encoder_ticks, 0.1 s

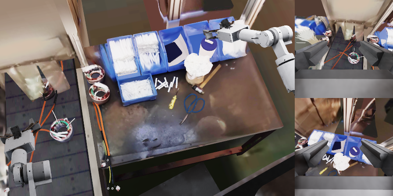R joints 107 -85 -63 -81 14 54 -9, 737 -448 420, 73 1 -68, 0 -100 -2, 74. L joints 79 95 -97 -82 12 43 -16, 701 479 389, 76 0 -65, -2 -100 -3, 74. Torso joints 323. Base. Camera 143 190 1506, 36 -18 -92, -45 -89 0
3264,1083,1326,1125,2204,2658,1945,74,2943,3131,948,1112,2186,2538,1862,74,323,0,0,2048

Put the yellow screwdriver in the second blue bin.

3264,1083,1326,1125,2204,2658,1945,74,2943,3131,948,1112,2186,2538,1862,74,323,9,2,2049
